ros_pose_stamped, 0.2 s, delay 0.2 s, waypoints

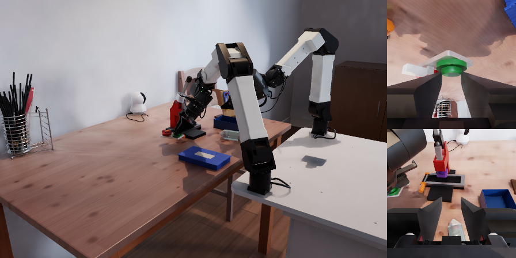R 317 -39 142, 88 4 -48, 3 -100 -4, 30. L 419 155 65, 42 48 -77, -73 69 3, 24. Camera -343 1109 502, 55 -77 -33, -81 -58 1
right_pose: {position: {x: 0.3174, y: -0.0388, z: 0.1424}, orientation: {x: -0.861, y: -0.003, z: -0.509, w: 0.023}}
right_gripper: {position: 0.0304}
left_pose: {position: {x: 0.4187, y: 0.1549, z: 0.0654}, orientation: {x: -0.367, y: 0.865, z: 0.148, w: 0.308}}
left_gripper: {position: 0.0238}

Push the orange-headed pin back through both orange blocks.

right_pose: {position: {x: 0.3178, y: -0.0388, z: 0.1424}, orientation: {x: -0.860, y: -0.005, z: -0.510, w: 0.022}}
right_gripper: {position: 0.0321}
left_pose: {position: {x: 0.4325, y: 0.1645, z: 0.0537}, orientation: {x: -0.398, y: 0.828, z: 0.177, w: 0.354}}
left_gripper: {position: 0.0000}
